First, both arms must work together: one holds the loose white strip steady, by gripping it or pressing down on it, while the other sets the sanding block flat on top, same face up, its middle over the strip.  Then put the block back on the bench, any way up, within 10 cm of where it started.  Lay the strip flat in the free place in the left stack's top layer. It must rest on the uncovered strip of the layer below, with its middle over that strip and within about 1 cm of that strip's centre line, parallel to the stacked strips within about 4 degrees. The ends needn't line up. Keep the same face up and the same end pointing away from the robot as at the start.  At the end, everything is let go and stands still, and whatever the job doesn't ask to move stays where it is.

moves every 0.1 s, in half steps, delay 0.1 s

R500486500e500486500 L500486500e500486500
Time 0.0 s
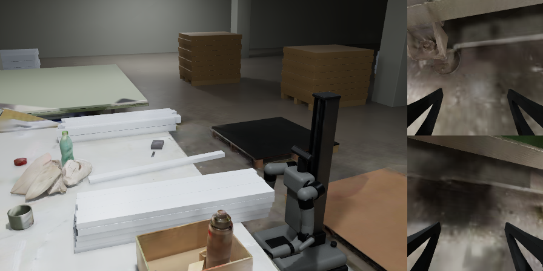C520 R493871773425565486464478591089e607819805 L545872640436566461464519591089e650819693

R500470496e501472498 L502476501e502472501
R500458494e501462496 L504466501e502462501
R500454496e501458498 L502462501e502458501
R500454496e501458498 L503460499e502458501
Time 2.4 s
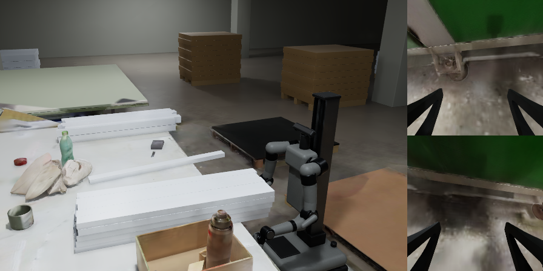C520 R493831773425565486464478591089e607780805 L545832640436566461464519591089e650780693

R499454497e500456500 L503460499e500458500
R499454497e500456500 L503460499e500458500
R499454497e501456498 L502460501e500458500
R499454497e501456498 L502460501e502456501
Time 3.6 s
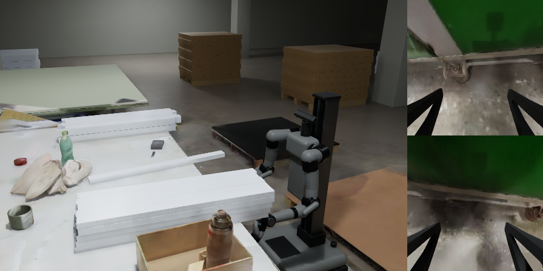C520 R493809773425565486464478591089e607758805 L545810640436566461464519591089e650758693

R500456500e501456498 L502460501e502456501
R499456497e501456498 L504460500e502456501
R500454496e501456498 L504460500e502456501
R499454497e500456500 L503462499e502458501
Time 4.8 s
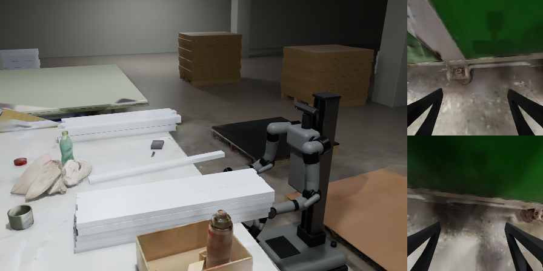C520 R493799773425565486464479591089e607749805 L545800640436566461464520591089e651749693

hold
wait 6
R500490504501496498500 L501488515493512495500
R500482506501494496500 L500474528487524489500
R498474510501490496500 L499462542482538485500
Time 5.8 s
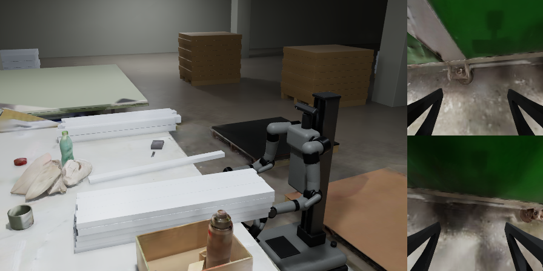C520 R493797774427566485462478590089e607748807 L545797644435567465476526594089e654747689

R500472511500488496500 L502458544477544482500
R497460514501486496500 L506456541476544480500
R497454518502484494500 L502450539476544480500
R495446524503482493500 L497446540475546482500
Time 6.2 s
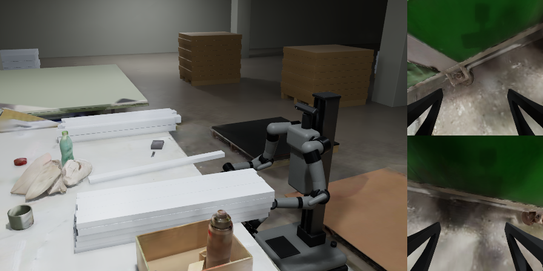C520 R494791775431569478453480586089e606746813 L546791654435572475507539592089e658741679

R494442528503482493500 L499448540474546484500
R494440526503482493500 L500448539472544483500
R495440524503480493500 L500448539473544481500
R495442524503480493500 L498444538475544482500
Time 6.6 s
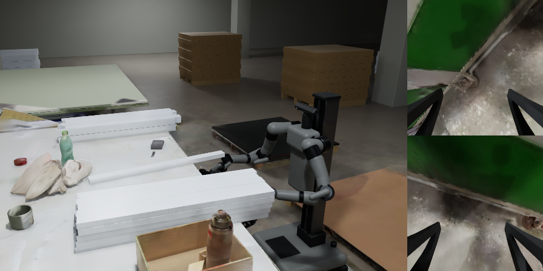C520 R494781779440574470440483578089e602739823 L546783665438577484542550576089e658728668

R494440528503480493500 L497442535474544484500
R494440526503480493500 L496442539474544484500
R494440526505482493500 L495442541474544484500
R497440525505482493500 L490438543476546484500
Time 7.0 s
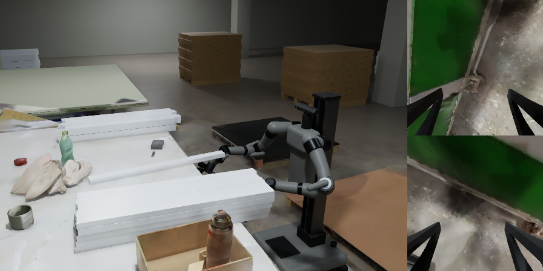C520 R494771784450578464429486569089e597730831 L547774675446583489570552549089e654712660

R497438525503480493500 L490440541476546484500
R494438526503480493500 L492442542475546486500
R494436526502482494500 L495444545476546484500
R494438526502482494500 L495446545475546482500
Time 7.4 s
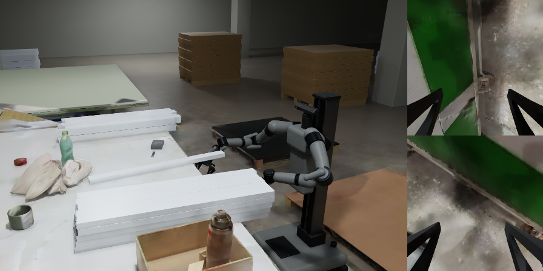C520 R495761788460582459419490558089e594719838 L547765685454588493587547514089e648699658

R495442524503480493500 L493442546476546484500
R495444524503480493500 L491444550476546484500
R496444520502482494500 L493448551476546484500
R500454517502484494500 L495448552476546484500
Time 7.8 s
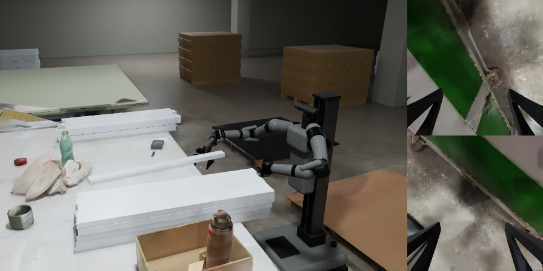C520 R494750792470584455412494547089e591708842 L547755694464593492591534477089e643688659

R500458517502484494500 L495448552476546484500
R499462514502486494500 L495448552476546484500
R497464514501488496500 L495450552477544482500
R498470512501490498500 L495454547478540485500
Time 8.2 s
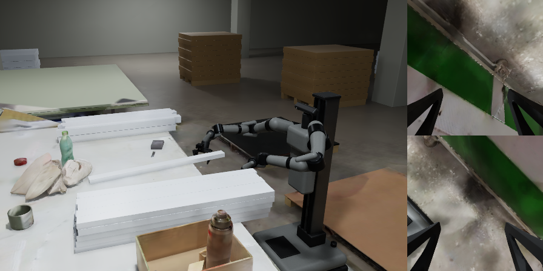C520 R495743794479586453408498538089e589701843 L547746704473595486582515445089e637682662

R498476512501492496500 L495458545482538486500
R498480510501494496500 L498466538485530488500
R499478508503494499500 L497470531487524490500
R498484506 L495478519493514497500e483472515
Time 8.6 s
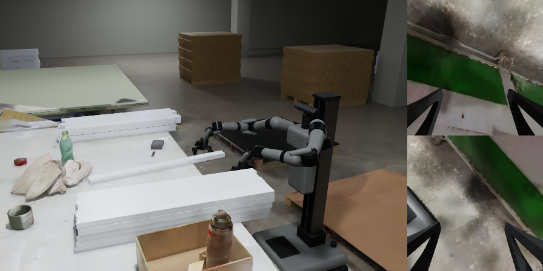C520 R495739796483586452406500534089e589697843 L547741711479596480568500427089e631677665

R499492504 L496488511e493478508
L499494504
hold
hold
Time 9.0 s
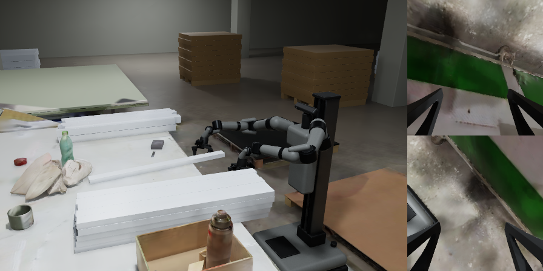C520 R495739796483586453406499534089e588695843 L546738712477595480567500425089e630674667

R499484502e500482500 L501486503e497484501
R499470502e500468500 L499472502e497470501
R497454501e500462500 L496460500e497462501
R495452502e503460499 L494458498e496460499
R497458503e501460496 L498460499e496460494
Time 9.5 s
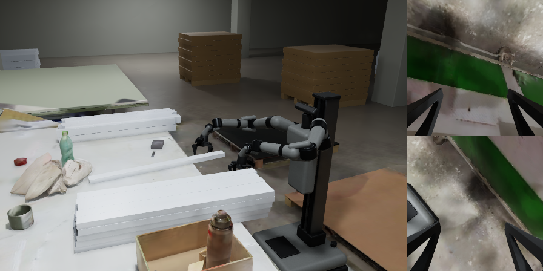C520 R495732796484587453405500532089e588691844 L547732713478596481567501426089e630669668

R497474503e504476495 L499478497e495474492
R495484502e504490495 L499490497e493486491
R497496501e504496495 Le492494488
Re504498495 Le492494488
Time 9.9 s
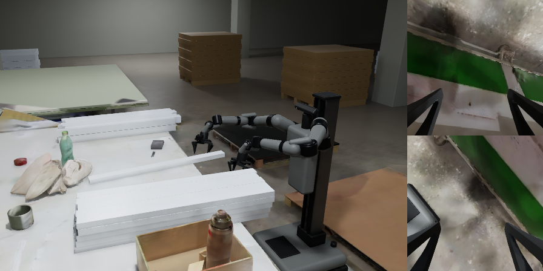C520 R495730796484587453405500533089e588688844 L546730713477595480567501426089e630666668

Re504498495 Le492494488
R497496501e504498495 Le492492488
R497496501e504498495 Le492492488
R497496501e504498495 Le492494488
R497496501e504498495 Le492494488
R497496501e504498495 Le492494488
R498496499e504498495 Le492494488
R500496500e504498495 Le492494488
R498496499e504498495 Le492492488
Re504498495 Le491492490
Re504498495 Le491494490
R498496499e504498495 Le492494488
R498496499e504498495 Le492494488
R497496501e504498495 Le491494490
R499496502e504498495 Le491494490
Re504498495 Le491494490
Re504498495 Le491492490
Re504498495 Le491492490
Re504498495 Le491494490
Re504498495 Le492494488
Re504498495 Le492494488
Le491494490
Le491494490
Le491494490
Le491494490
R500484500e500486500 L500486500e500484500
R500470500e500472500 L500472500e500470500
R498458499e500462500 L498460499e498462499
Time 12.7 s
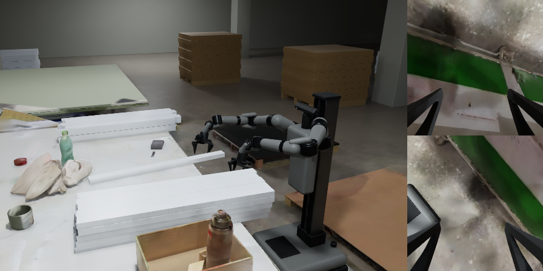C520 R496728796484587453405501532089e588686844 L547728713478596480567500425089e631665668

R495454502e500458500 L496458499e497460497
R495456502e500460500 L498462499e494458493
R495468502e499476502 L498476499e491470490
R499484502e501486503 L500486500e492480488
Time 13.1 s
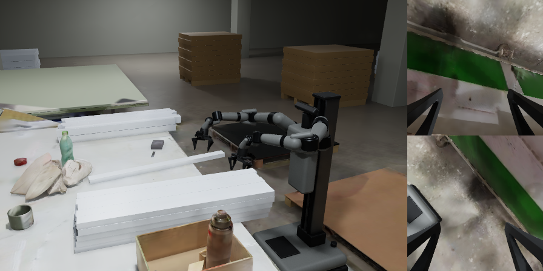C520 R495722796484587453406500533089e588680844 L547722713477595480566500425089e631659669

R500482500e499482502 L500480500e492474488
R500488500e499484502 L498482499e491478490
R501486498e499488502 L498486499e491482490
R498476499e499480502 L497480501e491476490
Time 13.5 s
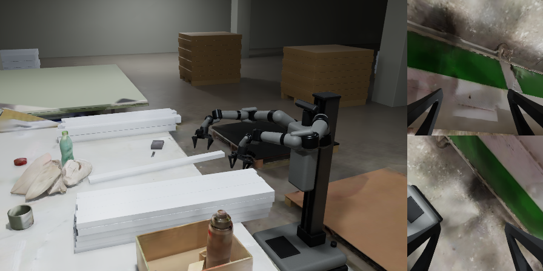C520 R495720797484587453406501533089e588677844 L547719712478595480567500425089e631657669

R498482499e500484500 L497484501e491480490
R498484499e499488502 L497490501e491484490
R498492499e499496502 L499496502e490490487
R498496499e499498502 Le490490487
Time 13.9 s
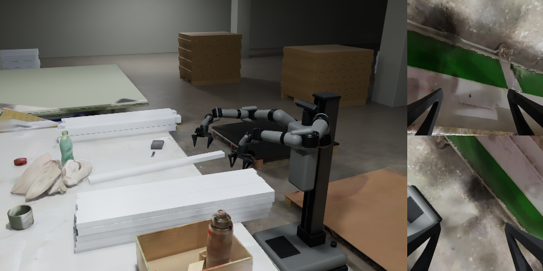C520 R495718797484587453406500533089e588675844 L547718712477595480567500425089e632655670

R498496499e499498502 Le490490487
R500496500e499498502 Le490490487
R500496500e499498502 Le490490487
Re499498502 Le490490487
Re499498502 Le490490487
Re499498502 Le490490487
Re499498502 Le490492487
Re499498502 Le490492487
Re499496502 Le490492487
Re499498502 Le490492487
R498496499e499498502 Le490492487
Re499498502 Le490492487
R498496499e499498502 Le490492487
R498496499e499496502 Le490492487
R500496500e499496502 Le490490487
R501496498e499498502 Le490490487
R499496497e499498502 Le490492487
Re499498502 Le490492487
R501496498e499498502 Le490492487
R501496498e499498502 Le490490487
Re499498502 Le490490487
Le490490487
R501496498 Le490492487
Le490492487
Le490492487
R501484498e500484500 L500484500e500484500
R501470498e500470500 L500470500e500470500
R497456501e500462500 L499460497e498460499
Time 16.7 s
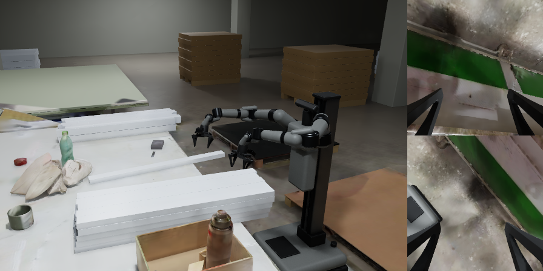C520 R496717796485587453406501533089e588673844 L547716713478596481567501425089e632653670

R495450502e499460502 L499462497e496458494
R497454501e499460504 L499464497e493456491
R500470500e498470506 L501472498e491466490
R500470500e499468504 L500470500e493464491
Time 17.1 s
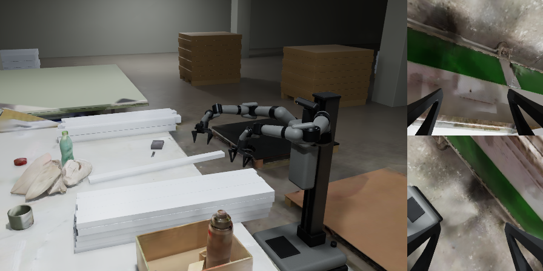C520 R495710797483587453406500533089e588667843 L546709713477595480567500425089e633648671

R501466498e499466504 L500468500e493462491
R498470499e498474506 L500476500e491470490
R500468500e498470506 L498470499e491464490
R501468498e498466506 L498466499e491460490
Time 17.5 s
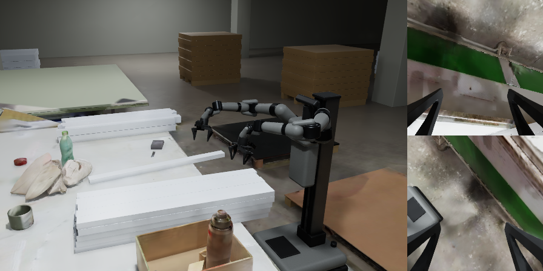C520 R495705797483587453406500533089e588663843 L547705713478595480567500425089e633643671

R501474498e499472504 L500472500e493466491
R500468500e499470504 L501470503e492464493
R500466500e499466504 L499466502e494462493
R498458499e499460504 L498460499e493456491
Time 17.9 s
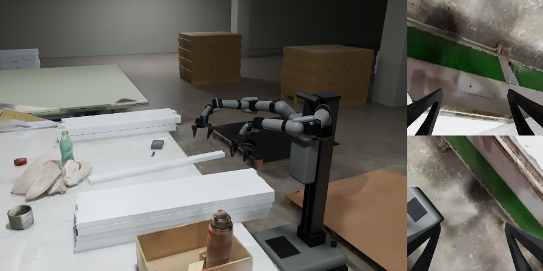C520 R495700797483587453406500533089e588658843 L547701713478595480567500425089e632638671

R498470499e499470504 L498470499e493466491
R501472498e499470504 L500470500e492464493
R500468500e499468504 L500470500e492462493
R498456499e499460504 L498460499e493456491
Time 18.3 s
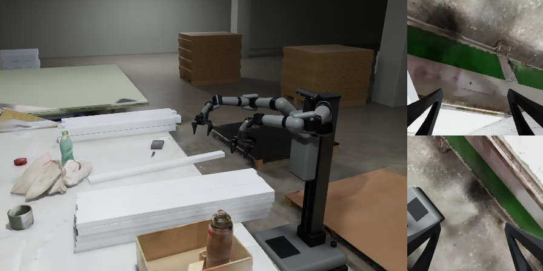C520 R495695797483587454406500533089e588653843 L547695713478595480567500425089e632633671

R501470498e498470506 L498470499e491464490
R501472498e499472504 L500470500e493466491
R502488501e499484504 L500484500e493478491
R500490500e499490504 L500492500e491486490
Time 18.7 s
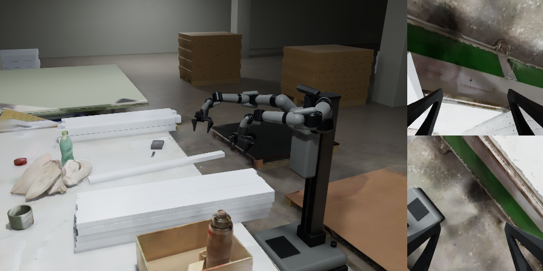C520 R495690797483587453406499533089e588649843 L547691713478595480567500425089e633629671

R500494500e498494506 L498496499e491488490
R500496500e498496506 Le491490490
R500496500e498496506 Le491490490
R500496500 Le491490490
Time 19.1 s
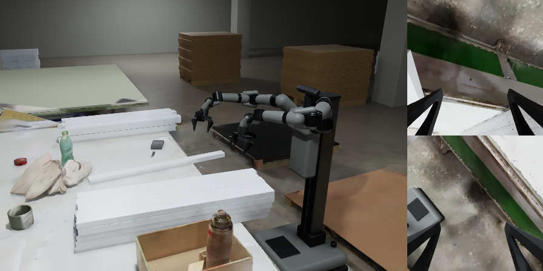C520 R495690797483587453406499533089e588648843 L546690713477595480567500426089e632629671

R500496500 Le491490490
R500496500 L501496503e491490490
R499496502 Le492490488
R500496500 Le491490490
R500496500 Le491490490
R500496500 Le491490490
R500496500 Le491490490
R499496502 Le492492488
R500496500 Le490492487
R500496500 Le490492487
R500496500 Le491490490
R500496500 Le491490490
R499496502 Le490492487
R500496500 Le490492487
R500496500 Le491492490
R500496500 Le491490490
R500496500 Le491492490
R500496500 Le490492487
R500496500 Le489492489
R500496500 Le491490490
R499496502 Le491490490
Le490492487
Le490492487
Le491492490
Le491490490
Le491490490
B504498502
B509496503
B513494504
B516493504
B517493504
B518493504
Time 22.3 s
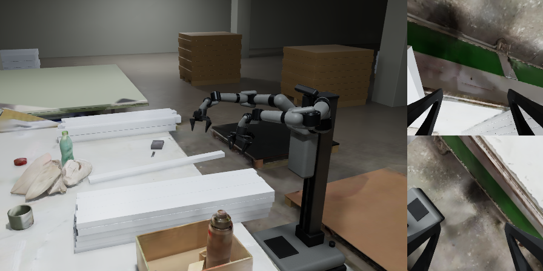C520 R491690796483587453405499533089e584648843 L543690712478595480567500426089e630628671

B518492504
B518492504
B518492504
B518492504
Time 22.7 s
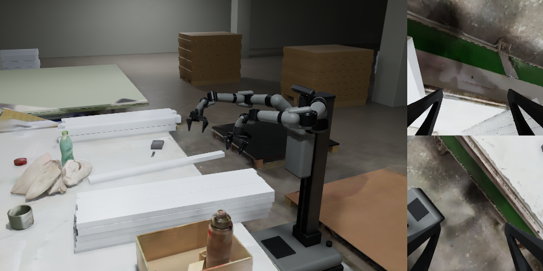C520 R485690794483587453405499532089e578648842 L539690711478595480568500427089e625628671

B517492504
B517492504
B517493504
B517493504
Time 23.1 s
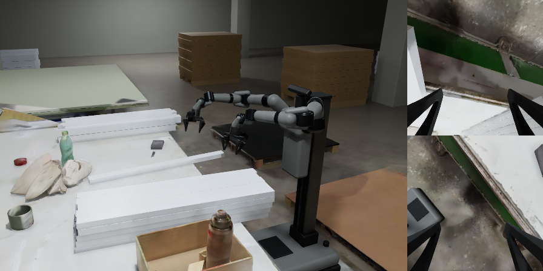C520 R480690793484587453405499531089e573648842 L534690710478595480568500427089e621628671

B518493504
B518492504
B518492504
B518492504
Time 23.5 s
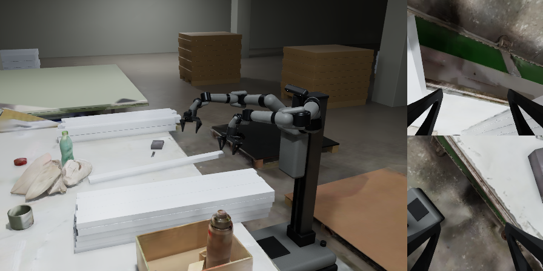C520 R475690791484587453405499530089e567648841 L530690709478595479569500428089e617628670

B517492504
B517492504
B517492504
B517493504
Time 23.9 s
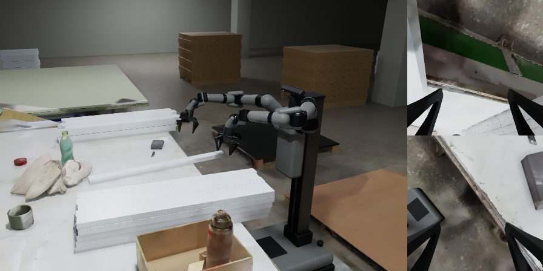C520 R470690790485587453404499529089e562648840 L525690708478595479570500428089e613628670

B518493504
B518493504
B518492504
B518492504
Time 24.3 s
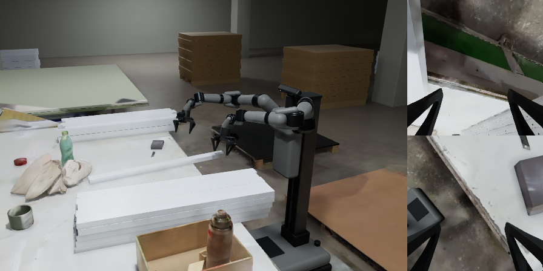C520 R465690788485587453404499529089e556648840 L521690707478595479570500429089e609628670

B517492504
B517492504
B517492504
B517492504
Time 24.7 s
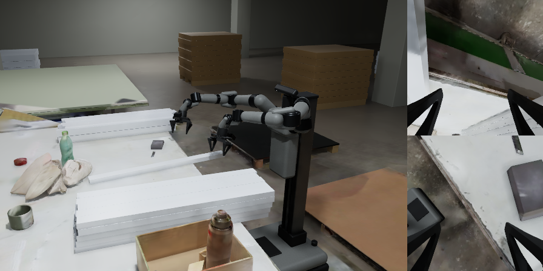C520 R460690787485587452404499528089e550648839 L516690706479595479571500430089e605628670

B518492504
B518492504
B518493504
B517493504
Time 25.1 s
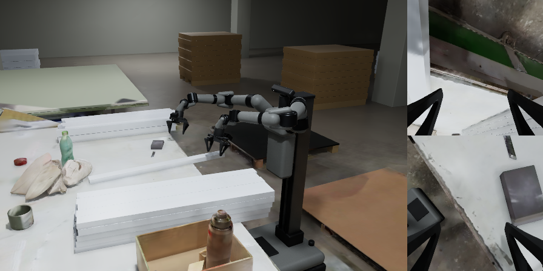C520 R454690785486587452404499527089e544648838 L511690705479595479572500430089e600628669

B517493504
B517492504
B517492504
B518492504
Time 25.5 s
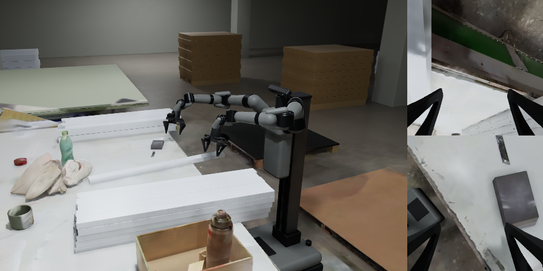C520 R449690784486587452403499526089e539648837 L508690704479595479572500431089e597628669

B518492504
B518492504
B517492504
B517492504
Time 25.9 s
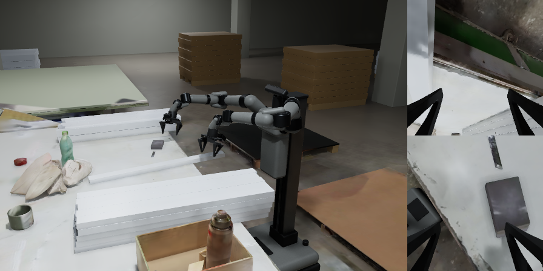C520 R444690782487587452403499525089e534648836 L503690703479595478573500431089e592628669

B517492504
B517493504
B518493504
B518493504
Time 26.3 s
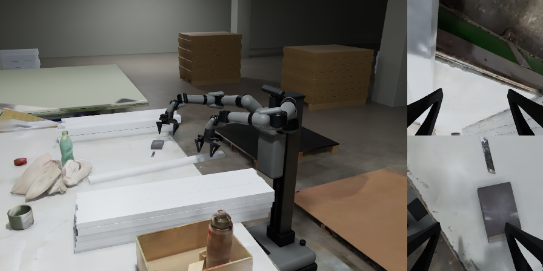C520 R439690781487587452403499524089e528648836 L499690702479595478573500432089e588628668

B518492504
B517492504
B517492504
B517492504
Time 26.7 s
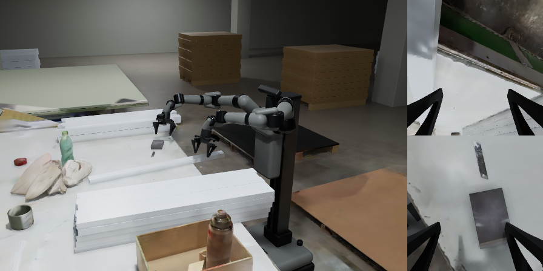C520 R434690779487587452403499524089e523648834 L494690700479595478574500433089e584628668

B517492504
B518492504
B518492504
B518492504
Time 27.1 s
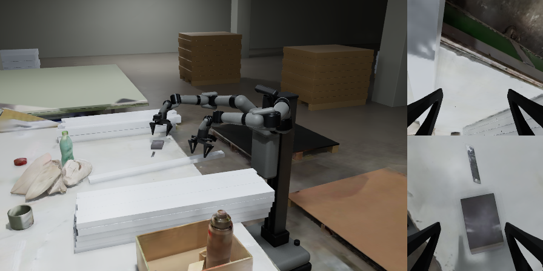C520 R429690777488587452403499523089e517648834 L490690699480595478574500433089e580628667

B517492504
B517493504
B517493504
B517493503
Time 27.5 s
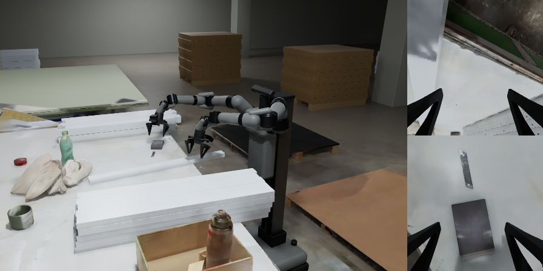C520 R424690775488587452402499522089e511648832 L485690698480595478575500434089e575628667

B518492503
B518492504
B518492504
B517492504
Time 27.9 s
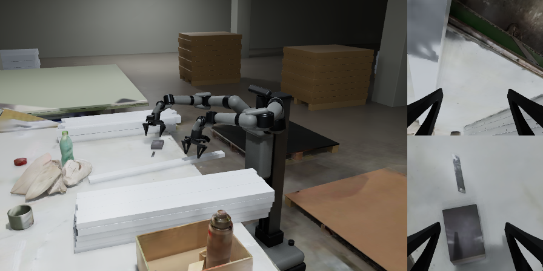C520 R419690773489587452402499521089e506648831 L481690696480595478575500434089e572628666

B517492504
B517492504
B517492504
B518492504
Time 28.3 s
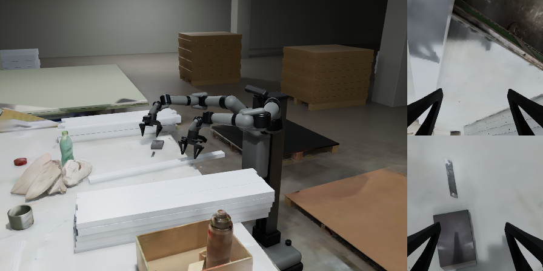C520 R414690771489587451402499520089e500648830 L476690695480595477576500435089e567628665

B518492504
B518493504
B517493504
B517493504
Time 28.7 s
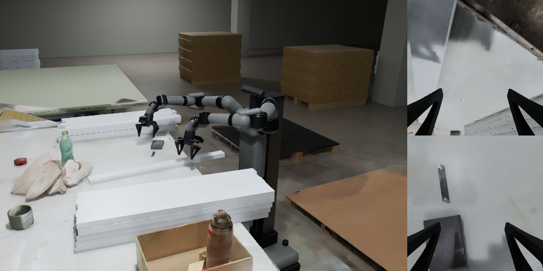C520 R409690770489587451402499520089e495648829 L472690694480595477577500436089e564628665

B517492504
B517492504
B517492504
B517492504
